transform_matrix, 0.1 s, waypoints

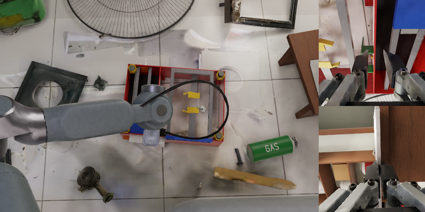R 352 -522 173, 99 10 0, 0 0 -100, 4. L 409 68 132, 26 -3 -96, 9 100 0, 21. Camera 105 62 1183, 30 -1 -96, -2 -100 0
right matrix: 0.102 -0.004 0.995 0.352 -0.995 -0.005 0.102 -0.522 0.005 -1.000 -0.004 0.173; gripper: 0.004
left matrix: -0.961 0.091 0.262 0.409 0.087 0.996 -0.028 0.068 -0.264 -0.004 -0.965 0.132; gripper: 0.021

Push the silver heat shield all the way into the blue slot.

right matrix: 0.103 -0.008 0.995 0.350 -0.995 -0.012 0.103 -0.523 0.011 -1.000 -0.009 0.173; gripper: 0.000
left matrix: -0.961 0.092 0.262 0.410 0.089 0.996 -0.025 0.068 -0.264 0.000 -0.965 0.132; gripper: 0.020
